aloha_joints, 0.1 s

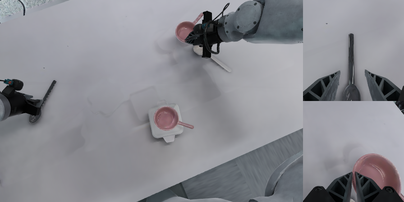R joints 15 -38 -71 -81 68 -18 16, 477 -288 88, 45 46 -76, 87 -41 27, 3. L joints 163 61 -97 -80 -112 -3 -19, 484 250 57, 31 -31 -90, -69 -72 0, 37. Camera 127 -11 821, 26 -11 -96, -39 -92 0
[2.848, 1.073, -1.696, -1.393, -1.954, -0.054, -0.327, 0.45, 0.269, -0.672, -1.244, -1.417, 1.181, -0.314, 0.284, 0.03]

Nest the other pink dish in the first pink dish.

[2.848, 1.073, -1.696, -1.393, -1.954, -0.054, -0.327, 0.46, 0.335, -0.641, -1.286, -1.513, 1.102, -0.324, 0.278, 0.00]
